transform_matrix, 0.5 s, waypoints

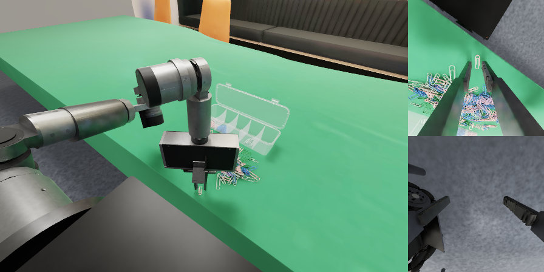R 180 -379 -498, 10 -5 -99, 5 -100 6, 92. L 342 193 26, -1 0 -100, -52 86 0, 18. Base. Head 35 42. Camera 130 32 447, 61 43 -67, 57 -82 0
right matrix: 0.994 0.048 0.096 0.180 0.053 -0.997 -0.053 -0.379 0.093 0.058 -0.994 -0.498; gripper: 0.092
left matrix: -0.856 -0.517 -0.006 0.342 -0.517 0.856 0.001 0.193 0.005 0.004 -1.000 0.026; gripper: 0.018
base: 0.000 0.000 0.000
head: 0.611 0.732

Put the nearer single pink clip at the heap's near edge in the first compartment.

right matrix: 0.994 0.048 0.096 0.180 0.053 -0.997 -0.053 -0.378 0.093 0.058 -0.994 -0.498
left matrix: -0.853 -0.521 -0.008 0.339 -0.522 0.853 0.001 0.195 0.006 0.005 -1.000 0.013
head: 0.610 0.731
